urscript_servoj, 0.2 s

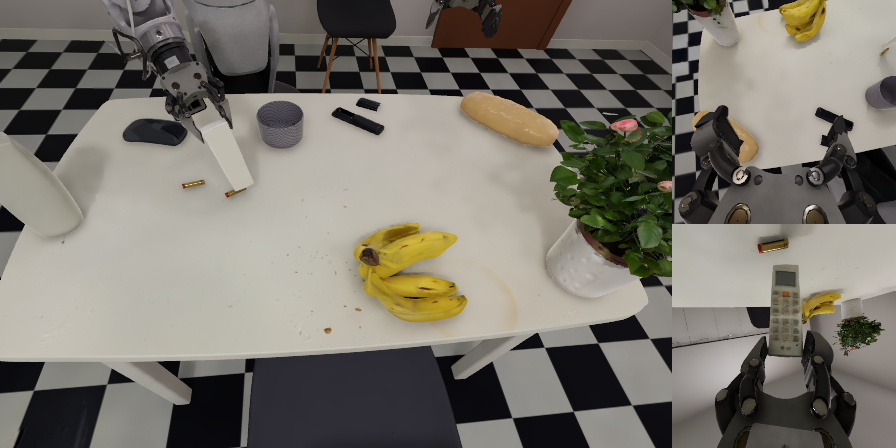R joints 11 -60 -46 -109 -134 -36 30, 467 -58 145, 71 34 -62, -32 94 15, 50. L joints 102 -68 -136 -112 34 -48 -65, 355 452 230, 75 -30 -59, -37 -93 1, 121. Camera 990 -12 541, -56 21 -80, 27 96 6
servoj([0.1946, -1.0466, -0.7955, -1.9019, -2.3464, -0.6230, 0.5269]) # right
rq_move(149) # right
servoj([1.7787, -1.1907, -2.3695, -1.9511, 0.5872, -0.8428, -1.1410]) # left
rq_move(0) # left

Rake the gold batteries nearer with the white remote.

servoj([0.1045, -0.8614, -0.7263, -2.0025, -2.2372, -0.5047, 0.6304]) # right
rq_move(238) # right
